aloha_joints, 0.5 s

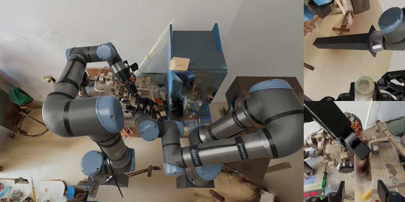R joints 5 -67 -140 -43 43 96, 295 91 449, 71 30 -64, 1 -91 -42, 53. L joints -82 -97 -96 -124 66 72, 354 86 461, -60 -50 -62, -51 -36 78, 28. Camera -149 -29 1244, 52 3 -85, 3 -100 -2
[-1.424, -1.693, -1.682, -2.158, 1.151, 1.253, 0.32, 0.094, -1.173, -2.439, -0.748, 0.754, 1.672, 0.60]

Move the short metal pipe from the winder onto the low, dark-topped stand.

[-1.424, -1.693, -1.682, -2.158, 1.152, 1.252, 0.00, 0.066, -1.209, -2.453, -0.670, 0.763, 1.634, 0.00]
